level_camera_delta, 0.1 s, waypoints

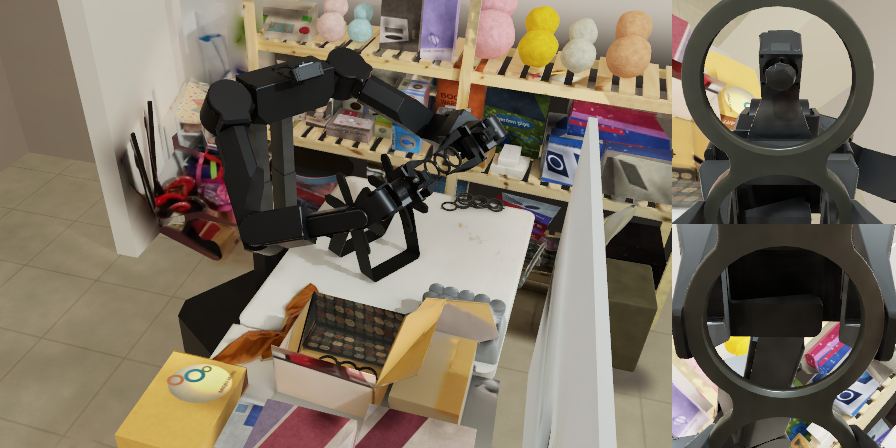R 239 807 1420, 77 -21 60, 55 69 -47, 50. L 263 771 1393, -77 21 -60, -55 -70 46, 54. Base. Camera 1233, 0 56 83, 100 0 0

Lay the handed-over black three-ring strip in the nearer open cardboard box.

R500500500499499499489 L500500500500500500514 B500500500
